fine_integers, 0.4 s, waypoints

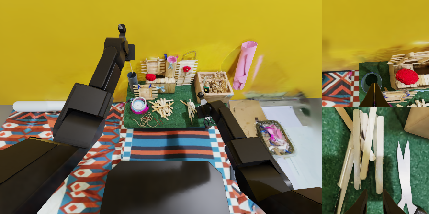R 561 -210 36, 30 11 -95, 30 -95 -2, 19. L 753 191 287, 66 0 -75, -1 -100 -1, 1. Base. Camera 220 23 692, 50 0 -86, 1 -100 0
56098,-20978,3574,-30021,-4515,-4839,1900,75317,19104,28707,-29341,181,-11087,54,0,0,0

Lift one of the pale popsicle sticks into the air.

55930,-21271,2702,-30062,-4425,-4776,2007,75357,19310,28720,-29321,163,-11067,0,0,0,6
